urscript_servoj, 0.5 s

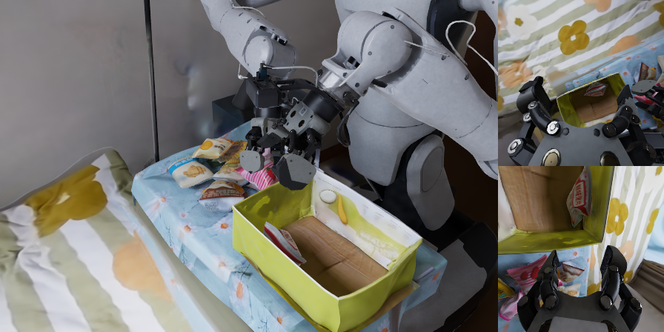R joints -12 -57 -3 -110 -49 -10 56, 396 24 188, 36 42 -83, 90 7 43, 81. L joints 49 -59 -64 -117 56 15 -87, 497 165 322, 63 -18 -76, -37 -93 -9, 121. Camera 847 598 711, -48 -67 -57, -81 58 0
servoj([-0.2049, -0.9973, -0.0558, -1.9282, -0.8533, -0.1812, 0.9775]) # right
rq_move(85) # right
servoj([0.8511, -1.0357, -1.1109, -2.0364, 0.9826, 0.2657, -1.5200]) # left
rq_move(0) # left

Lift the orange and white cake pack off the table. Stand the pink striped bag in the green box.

servoj([-0.1630, -0.7358, -0.0402, -2.0190, -0.8401, -0.3912, 0.7980]) # right
rq_move(83) # right
servoj([0.6453, -0.9584, -0.7922, -2.0257, 0.8214, 0.3756, -1.5294]) # left
